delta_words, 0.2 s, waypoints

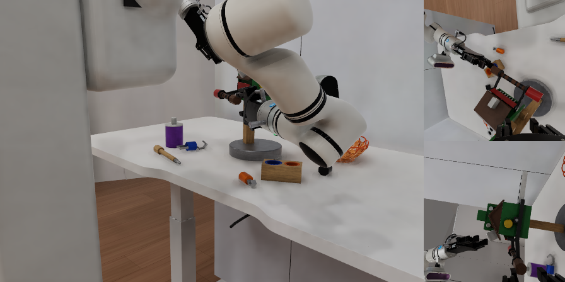R 69 122 836, -30 -1 96, 20 98 7, 36. L 20 17 1010, 56 76 -32, -48 62 63, 35. Camera 282, 0 24 97, 100 0 0

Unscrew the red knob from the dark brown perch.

R up 1 tipaway 0 close 1 L left 8 down 16 near 1 tipnear 7 ccw 6 open 1
